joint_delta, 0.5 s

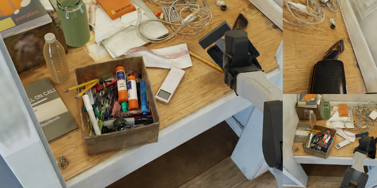R joints -19 146 111 6 17 -38, 597 -283 54, 70 -54 -46, -15 -75 65, 61. Camera 72 322 940, 50 -25 -83, -45 -89 0

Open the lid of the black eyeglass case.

R550505438657650323495
